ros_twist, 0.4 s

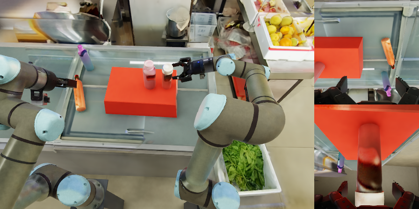R 610 -92 275, 2 94 -33, -100 0 -6, 84. L 372 366 439, 51 -2 -86, 3 100 -1, 87. Camera -90 -43 1056, 53 3 -85, 5 -100 0

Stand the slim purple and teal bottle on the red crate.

right_twist: {linear: {x: -0.087, y: -0.126, z: 0.175}, angular: {x: 0.00, y: -0.01, z: 0.00}}
right_gripper: {position: 0.088}
left_twist: {linear: {x: 0.000, y: 0.000, z: 0.000}, angular: {x: 0.00, y: 0.00, z: 0.00}}
left_gripper: {position: 0.087}
